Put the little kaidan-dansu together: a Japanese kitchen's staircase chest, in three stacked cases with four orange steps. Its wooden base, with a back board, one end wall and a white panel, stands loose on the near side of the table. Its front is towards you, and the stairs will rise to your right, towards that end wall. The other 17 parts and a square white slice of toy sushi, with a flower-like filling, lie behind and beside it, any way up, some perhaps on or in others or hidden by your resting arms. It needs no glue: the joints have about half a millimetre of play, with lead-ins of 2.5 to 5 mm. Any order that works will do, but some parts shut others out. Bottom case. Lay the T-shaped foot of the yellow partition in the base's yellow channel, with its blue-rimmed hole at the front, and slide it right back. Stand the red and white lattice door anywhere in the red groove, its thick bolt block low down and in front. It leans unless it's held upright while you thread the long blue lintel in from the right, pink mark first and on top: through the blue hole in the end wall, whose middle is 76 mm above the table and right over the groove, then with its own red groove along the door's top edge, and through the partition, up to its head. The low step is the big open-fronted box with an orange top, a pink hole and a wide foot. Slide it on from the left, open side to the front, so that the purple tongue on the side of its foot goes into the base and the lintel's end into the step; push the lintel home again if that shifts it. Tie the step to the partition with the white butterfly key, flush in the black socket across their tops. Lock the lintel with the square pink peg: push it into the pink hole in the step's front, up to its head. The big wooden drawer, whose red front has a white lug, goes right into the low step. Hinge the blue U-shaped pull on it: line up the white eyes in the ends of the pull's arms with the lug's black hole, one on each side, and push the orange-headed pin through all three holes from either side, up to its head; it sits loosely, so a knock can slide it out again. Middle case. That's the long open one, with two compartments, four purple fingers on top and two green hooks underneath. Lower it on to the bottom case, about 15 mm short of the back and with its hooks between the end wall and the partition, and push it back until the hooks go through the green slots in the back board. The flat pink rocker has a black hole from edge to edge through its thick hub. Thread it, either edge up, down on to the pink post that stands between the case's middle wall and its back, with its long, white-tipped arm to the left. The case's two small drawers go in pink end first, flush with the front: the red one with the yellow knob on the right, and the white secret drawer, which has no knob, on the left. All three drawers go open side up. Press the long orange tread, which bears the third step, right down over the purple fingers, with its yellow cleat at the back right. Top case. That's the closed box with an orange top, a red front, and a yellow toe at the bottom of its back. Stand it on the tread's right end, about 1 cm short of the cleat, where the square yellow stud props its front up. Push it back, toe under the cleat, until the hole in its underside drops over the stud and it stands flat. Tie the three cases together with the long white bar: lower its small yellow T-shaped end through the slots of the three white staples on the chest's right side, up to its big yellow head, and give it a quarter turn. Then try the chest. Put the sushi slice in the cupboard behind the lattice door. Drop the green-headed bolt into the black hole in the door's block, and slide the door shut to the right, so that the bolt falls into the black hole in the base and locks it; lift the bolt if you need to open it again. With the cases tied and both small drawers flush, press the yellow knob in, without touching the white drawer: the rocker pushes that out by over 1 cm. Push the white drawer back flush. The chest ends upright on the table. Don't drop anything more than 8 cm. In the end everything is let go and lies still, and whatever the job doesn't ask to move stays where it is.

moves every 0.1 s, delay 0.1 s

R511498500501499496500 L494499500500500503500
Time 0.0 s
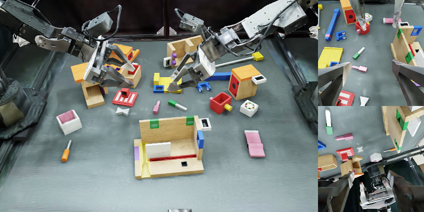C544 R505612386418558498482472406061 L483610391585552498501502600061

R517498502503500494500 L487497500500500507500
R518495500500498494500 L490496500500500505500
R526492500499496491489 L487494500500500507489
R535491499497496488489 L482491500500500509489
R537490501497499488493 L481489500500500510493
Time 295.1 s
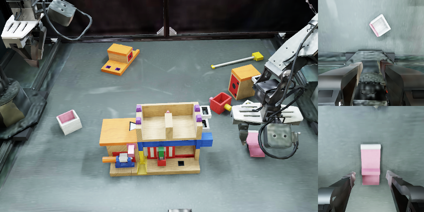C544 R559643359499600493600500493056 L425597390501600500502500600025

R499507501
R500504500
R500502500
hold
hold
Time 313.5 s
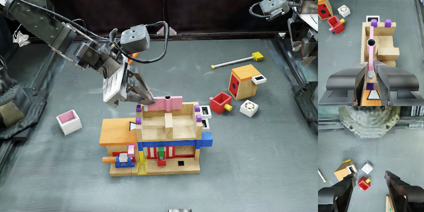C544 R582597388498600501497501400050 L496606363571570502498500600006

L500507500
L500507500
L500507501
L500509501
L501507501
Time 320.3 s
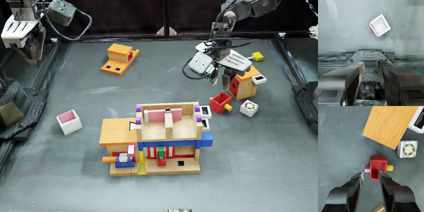C544 R541631402499600500568500427025 L425597390500600500502500600020

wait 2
R500503500
R500507500500499500500
R500508500
R499509500
R499510499
R500510499501499499500
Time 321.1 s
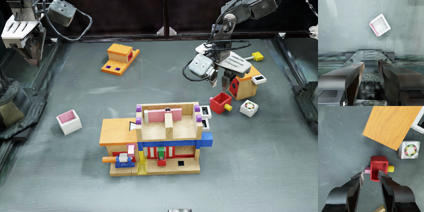C544 R541632402498600500569501428025 L425597390500600500502500600020

R500510500
R500511500
R501511498
R500510498
R500510498
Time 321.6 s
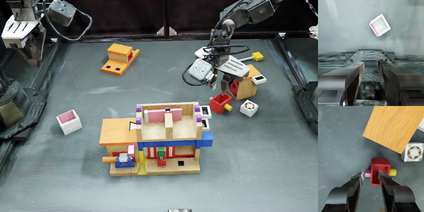C544 R541636403499600500569501428025 L425597390500600500502500600020

R500510498
R500510498
R500511499
R500510499
R500507499
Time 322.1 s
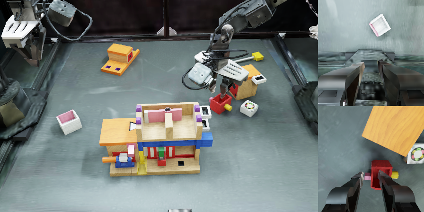C544 R541639403499600500569501428025 L425597390500600500502500600020

R501504499
R501503499
R501503499
R501502498
hold
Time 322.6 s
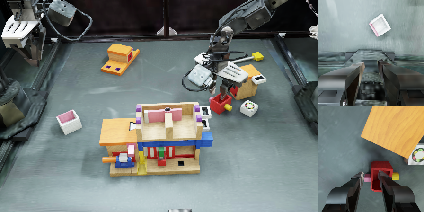C544 R541640403499600500569501428025 L425597390500600500502500600020

hold
hold
hold
R500500500499501500475
R499500500499501500475
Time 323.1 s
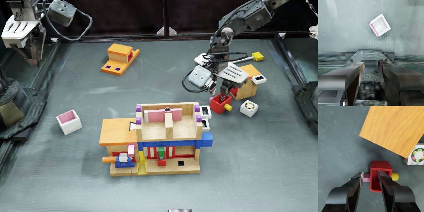C544 R541640402499600500570501428025 L425597390500600500502500600020

R500500501500501500487
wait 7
R496496500500500502498
R492491499500500503498
R493479498500499503498
R494469497
R499455492
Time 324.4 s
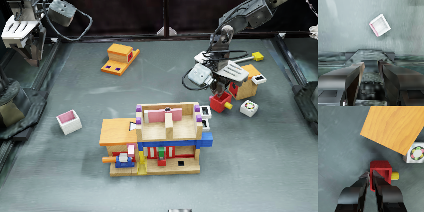C544 R541638402499600500569501428003 L425597390500600500502500600020

R503446487
R511450474500504501498
R516458464499508499498
R512469458499510499498
R505475458499510500498
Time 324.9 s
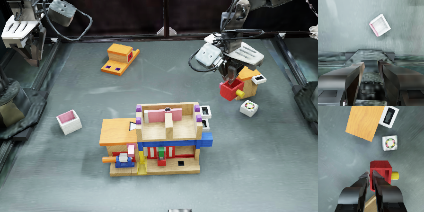C544 R546620394500600500563500422003 L425597390500600500502500600020

R500479458500510501498
R497485472500506502498
R494487471500506502498
R491487468499509502498
R490486458499510502498
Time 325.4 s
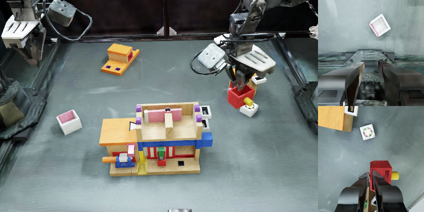C544 R547614380500600500549500413003 L425597390500600500502500600020

R492491469499506501498
R489492469499506501498
R485492467500509501498
R484492458499510501498
R488494469499505501498
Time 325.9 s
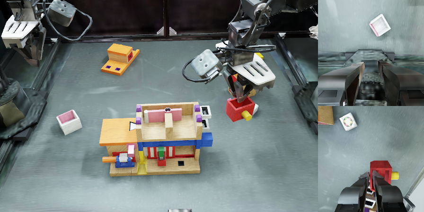C544 R544611366500600500535500406003 L425597390500600500502500600020

R486494471500506501498
R481495468500509501498
R478494460499511502498
R485494470499506502498
R482495472499506502498
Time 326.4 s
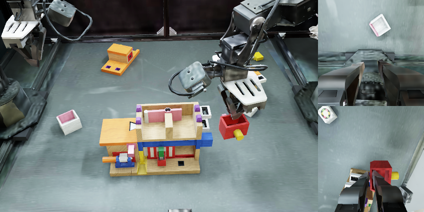C544 R538610352501600501521500402003 L425597390500600500502500600020

R477495470499509501498
R472496464499511501498
R481495474499506501498
R478496476499504502498
R472497476499505502498
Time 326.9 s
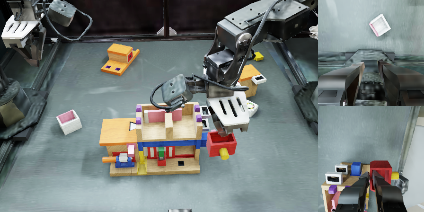C544 R530611342501600501508501400003 L425597390500600500502500600020

R467499473499506502498
R476497479499504502498
R480499493
R481500502
R480500508
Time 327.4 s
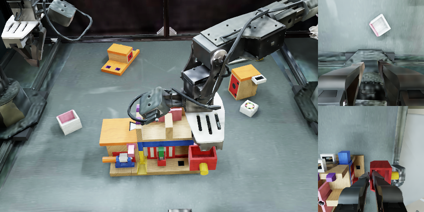C544 R520613335501600501500501400003 L425597390500600500502500600020

R481500510
R484498509
R489496508
R492494507499499503498
R493493508499499503498
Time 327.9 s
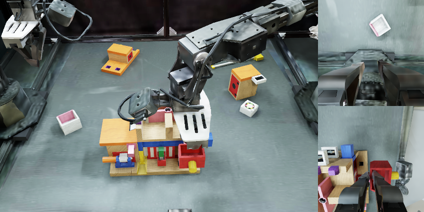C544 R515616339502600501500501400003 L425597390500600500502500600020

R495493509
R496494510
R497494510
R497493507
R498491504
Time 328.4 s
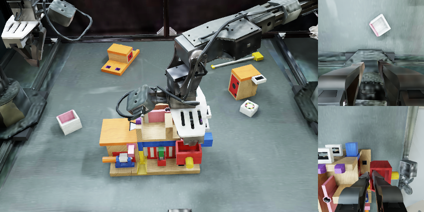C544 R514617342502600501500501400003 L425597390500600500502500600020

R498490502499499503498
R498489501499499503498
R498490501499499503498
R498490502
R498493501
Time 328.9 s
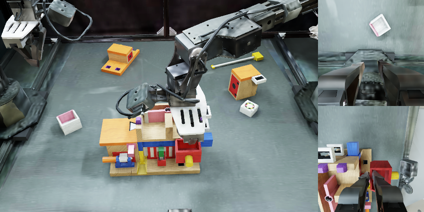C544 R514616342501600500501500400003 L425597390500600500502500600020

R499496501
R500498501
hold
hold
hold
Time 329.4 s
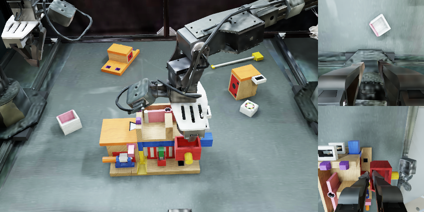C544 R514614342499600500501500400003 L425597390500600500502500600020

hold
R499501499
R497501498
R497502502500500499498
R497501505500500498498
R496501505
R497501506
R499501506
R501501506
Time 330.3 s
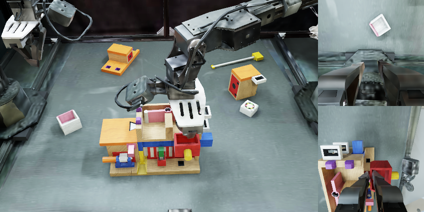C544 R514614345500600500501500400003 L425597390500600500502500600020

R501501507
R500500508
R500500505
R500500503
hold
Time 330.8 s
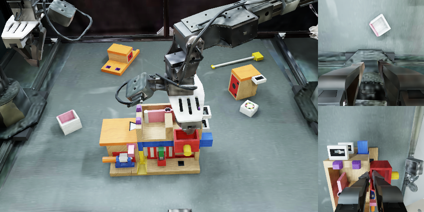C544 R514614347501600500501500400003 L425597390500600500502500600020

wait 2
R501499501
R501499503
R500501505
R499501507
R499501507
R500500508
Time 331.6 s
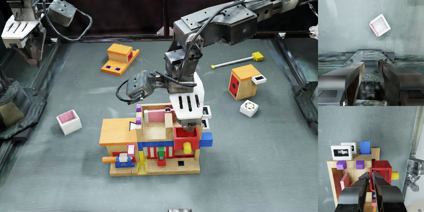C544 R514614349501600500501500400003 L425597390500600500502500600020

R500500508
R500501508
R500501508
R500501508
R500501508
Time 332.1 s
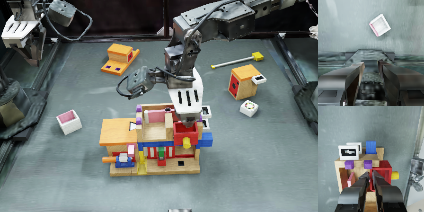C544 R514614352501600500501500400003 L425597390500600500502500600020

R499501508
R500501508
R499501509
R500501510
R500501510
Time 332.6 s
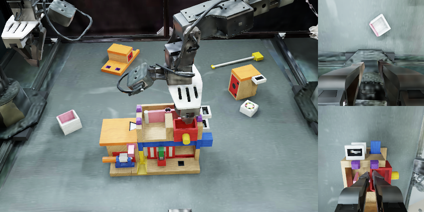C544 R513614355501600499502499400003 L425597390500600500502500600020

R500502510
R499502508
R500502508
R500501507
R500501505
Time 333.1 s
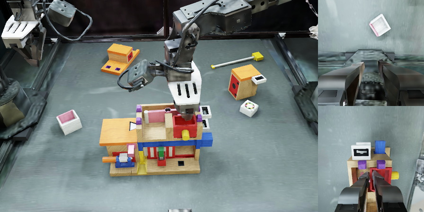C544 R513614358501600499502499400003 L425597390500600500502500600020

R500501505
R500501503
R500501502
R500501502
R500501502
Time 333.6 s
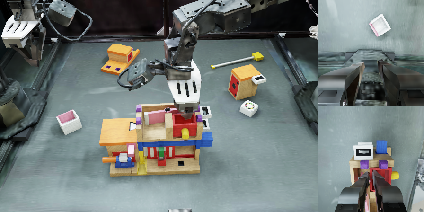C544 R513614359501600499501499400003 L425597390500600500502500600020

R500501502
hold
hold
hold
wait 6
R500501500501500500514
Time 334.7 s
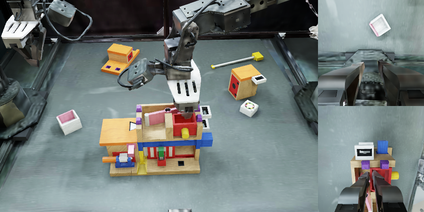C544 R513615359501600500501500400003 L425597390500600500502500600020

R500501500501500500509
R500501499500500500505
R500501498
R501501498
R500500498
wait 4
R498497498 L501501500
R496495498 L502502500500499501500
R497484498 L504514500500492504500
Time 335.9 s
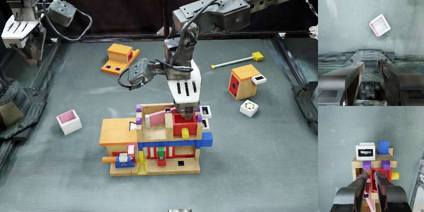C544 R513615359501600500501500400011 L425597390500600500502500600020

R497474498 L506525499499486506500
R510471502 L507532500498482508500
R523473506500501500500 L508534500498482508500
R522480506 L505524500498487506500
R527487508 L504519500499490504500
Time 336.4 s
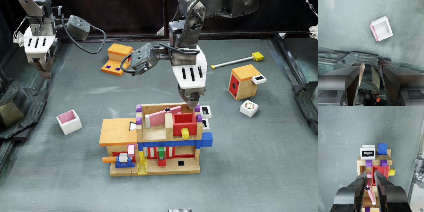C544 R517606360501600500501500400011 L428607390491600497482501598020

R533492511500500500500 L503519500499489504500
R539492513 L504521500498488505500
R527495509 L502514500498491503500
R527497510500500501500 L502515500499491504500
R532498512 L503518499499490504500
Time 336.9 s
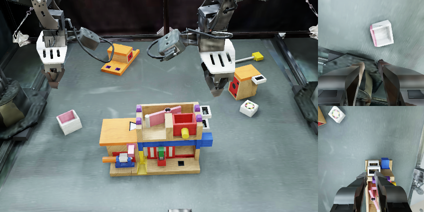C544 R529602364501600500501500400011 L430614390487599493469502595020

R539497515 L504523499499488505500
R528498511 L502516500499491504500
R528500511500501500500 L500516500499491504500
R532501512 L500519499499489504500
R538499514 L500523499498487505500
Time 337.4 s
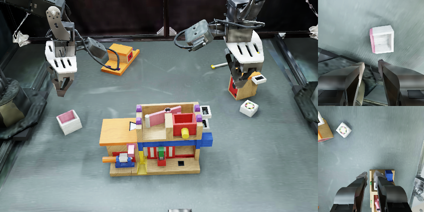C544 R543600369499600500500500400011 L432622389481598490455501589020

R527501511 L499516499499491504500
R528502512 L497513499499495502500
R532502514501501499500 L496513498
R539501516 L496514498500498501500
R528503512 L497510499
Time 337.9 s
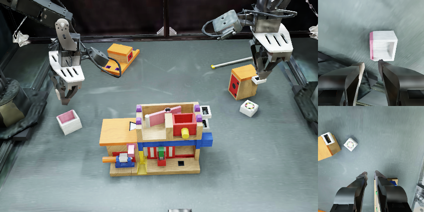C544 R557599374498600500499500400011 L432629389479597486447500584020

R528503513 L497505499
R532503516 L497502499
R535502518 L497501499
R527503514 L497501499
R522503513 L498501499
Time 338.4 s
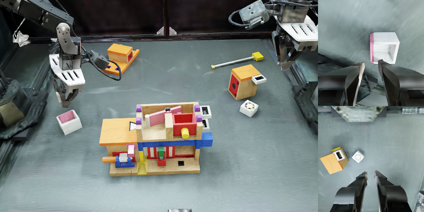C544 R570597380496600500498500400011 L431631388478597486446500584020

R519502512
R517502512501501498500
R515503510
R513503508
R510504508500500497500
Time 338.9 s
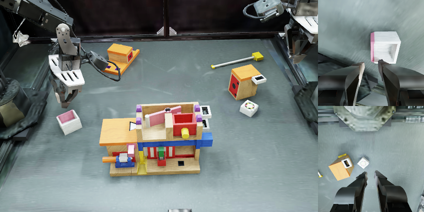C544 R577597385496600500498500400011 L431631388478597486445500584020

R508504507500500497500
R508503506500500497500
R508503505500500497500
R507503505500500497500
R505504504500500497500
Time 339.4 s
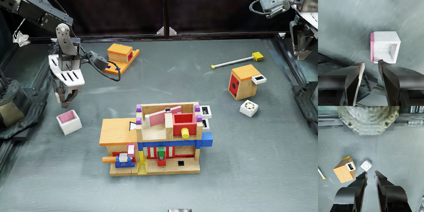C544 R581596388495600500497500400011 L431631388478597486445500584020

R503504502500500496500
R501504501500500496500
R501504500500500497500
R500504500500500497500
R500504500500500497500
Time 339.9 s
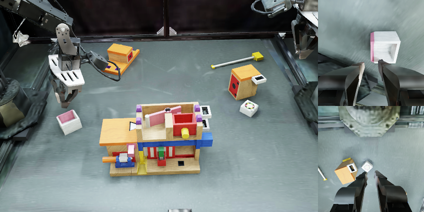C544 R582596388496600500497500400011 L431631388478597486445500584020

R500504500500500497500
R500503500
hold
hold
hold
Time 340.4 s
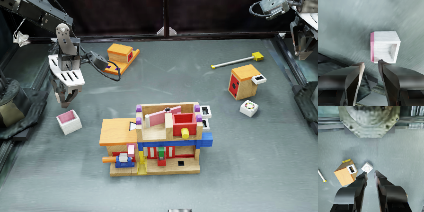C544 R582597388498600500497500400011 L431631388478597486445500584020

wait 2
L500503500
L498506499
L498507499
L497508499
L497508499
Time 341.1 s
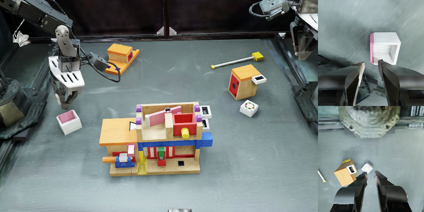C544 R582597388498600500497500400011 L431633388479597486445500584020

L498508499499500500500
L498508499
L497509499
L497508499
L497509499
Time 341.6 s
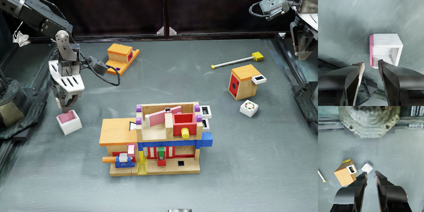C544 R582597388498600500497500400011 L430635388479597486445501583020

L497509499
L497508499
L497508499
L497509499
L497508498
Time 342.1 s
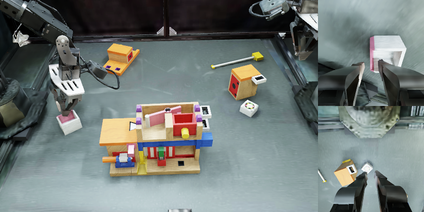C544 R582597388498600500497500400011 L430639387479597486445501583020

L497505499
L498503499
L498502500
L499502500
hold
hold
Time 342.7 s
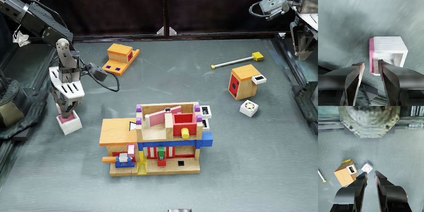C544 R582597388498600500497500400011 L429640387479597486445501583020

hold
L499500500500500500480
L499500500500499500480
L499500500500499500492
hold
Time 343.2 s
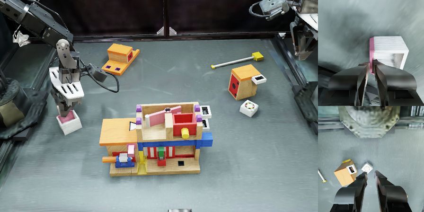C544 R582597388498600500497500400011 L429640387479597485445501584003

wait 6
L504497501501500499498
L508494502501499497498
L508483500501500497498
L507473499
L509463485
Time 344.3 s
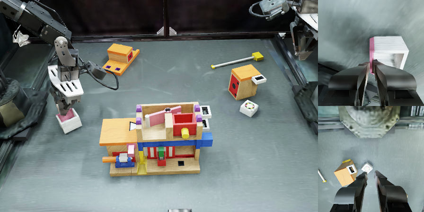C544 R582597388498600500497500400011 L429639387480597486444501583002

L513458472500500499498
L515463463499504500498
L514470462499507501498
L513478467499507501498
L517480468500508500498
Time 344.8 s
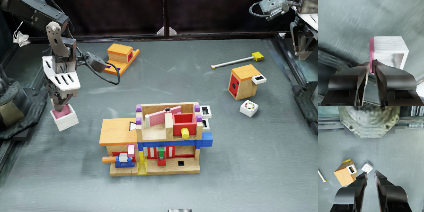C544 R582597388498600500497500400011 L433624375478597486447500585002

L521479468500509499498
L523478466500510499498
L525480465500510499498
L527481466499510499498
L528482466499510499498
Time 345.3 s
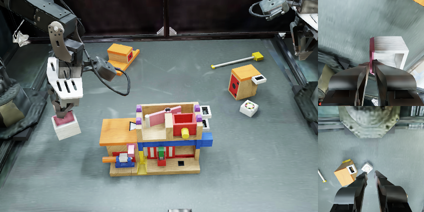C544 R582597388498600500497500400011 L441616362476596490459499591002

L530483467499510499498
L532485468500510499498
L533485468500510498498
L535487471499510498498
L537489472499511498498
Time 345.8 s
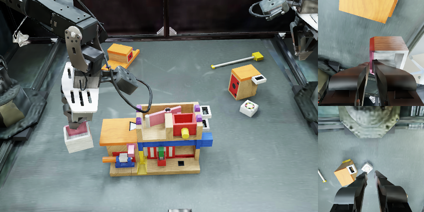C544 R582597388498600500497500400011 L453611349474596493472499596002

L538490474499511498498
L540492477499511498498
L541493480499511498498
L542494482499511498498
L543497487499509497498
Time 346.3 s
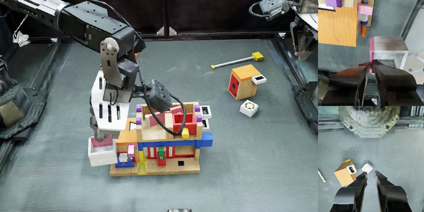C544 R582597388498600500497500400011 L469610340472596497487499599002

L544499491499507497498
L544499495499506497498
L532497499499504497498
L527497507499502497498
L525498511499500497498
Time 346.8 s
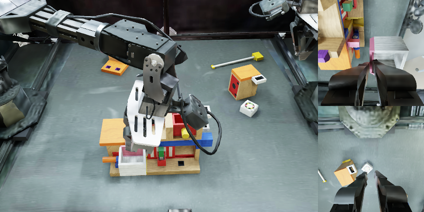C544 R582597388498600500497500400011 L484613336472596500497499600002

L524498513499500497498
L522497513499500497498
L519496510499500497498
L513493506498500497498
L509492507498500497498
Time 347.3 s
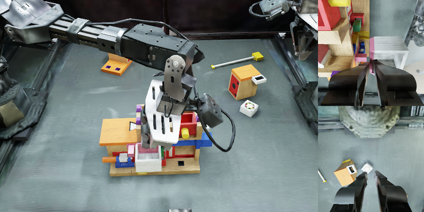C544 R582597388498600500497500400011 L491616340472596500497499600002

L507490509498500496498
L506491510499500497498
L505490511499500497498
L504489512499500497498
L504488510499500497498
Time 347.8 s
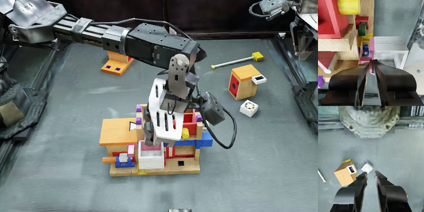C544 R582597388498600500497500400011 L492617343471596500497499600002

L504486507499500496498
L504485504498500496498
L504485503498500496498
L504484502498500496498
L504484503498500496498
